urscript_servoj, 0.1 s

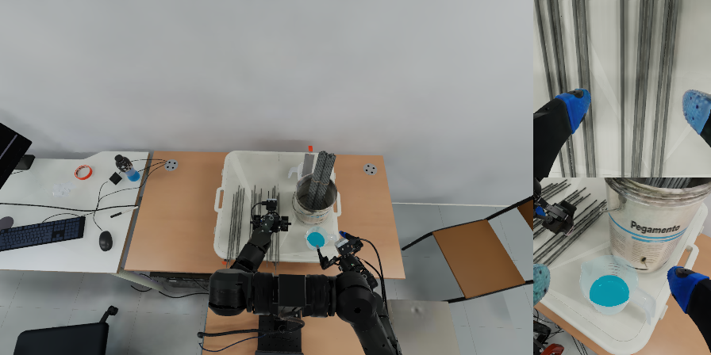R joints -44 30 12 115 16 25 -1, 222 -160 193, 80 45 -40, 52 -85 7, 93. L joints -22 1 28 63 -12 25 61, 329 59 42, 32 2 -95, 0 -100 -2, 74. Camera -81 45 1240, 47 3 -88, 4 -100 -1
servoj([-0.7687, 0.5253, 0.2085, 2.0121, 0.2826, 0.4296, -0.0128]) # right
rq_move(0) # right
servoj([-0.3767, 0.0205, 0.4883, 1.0931, -0.2087, 0.4433, 1.0564]) # left
rq_move(51) # left

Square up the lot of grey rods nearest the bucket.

servoj([-0.4283, 0.0274, 0.5419, 1.0120, -0.2780, 0.4837, 1.0231]) # left
rq_move(54) # left
